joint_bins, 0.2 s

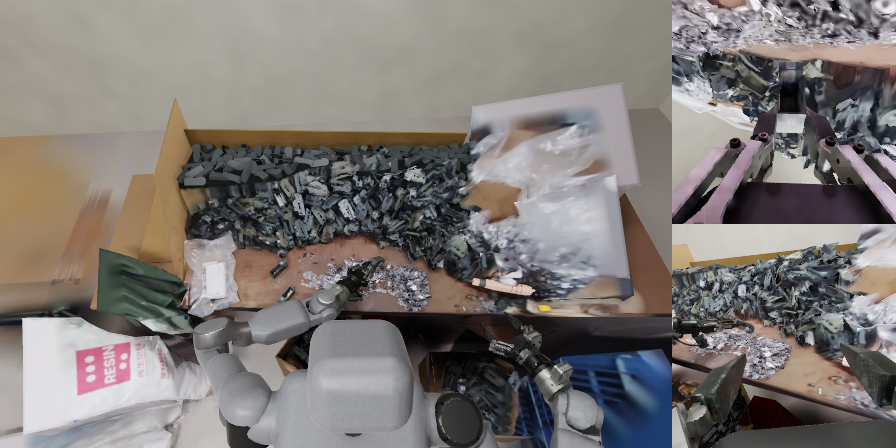R joints -138 58 96 117 62 0 -48, 293 -445 243, 88 38 -27, 39 -92 -2, 88. L joints 14 -60 52 -96 118 -5 24, 568 -112 80, 72 -63 -30, 63 77 -10, 25. Camera -104 38 1316, 57 0 -82, 0 -100 1

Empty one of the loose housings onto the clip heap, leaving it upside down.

128 128 128 128 128 128 128 255 124 128 134 128 138 125 128 0
